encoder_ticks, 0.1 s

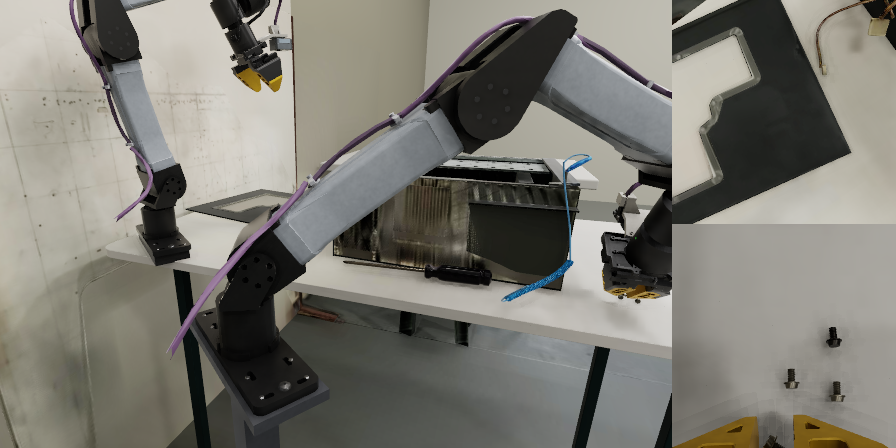R joints -29 144 119 -50 -32 -60, 508 -416 27, 44 35 -82, 58 -81 -4, 9. L joints 12 77 99 -84 6 12, 272 272 326, 47 0 -88, -2 -100 -1, 93. Camera -134 -599 289, 54 78 -30, 82 -57 0
1716,3690,3397,1479,1689,1366,9,2185,2922,3171,1089,2114,2185,93

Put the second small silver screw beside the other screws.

1717,3727,3417,1488,1675,1357,5,2185,2922,3171,1089,2114,2185,93
